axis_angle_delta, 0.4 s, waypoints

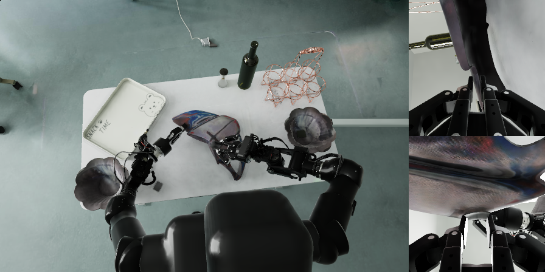R 367 -14 116, 41 77 -48, -88 48 2, 27. L 478 121 76, 68 -71 -19, -3 23 -97, 14. Camera 74 49 1166, 31 -1 -95, -8 -100 -1

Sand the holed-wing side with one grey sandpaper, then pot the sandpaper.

right position: -0.6 0.8 -0.1; rotation: -0.84 -0.50 0.22 6.2; gripper: 0.0
left position: -0.6 -0.1 -1.0; rotation: 0.71 0.55 -0.44 1.9; gripper: 0.0
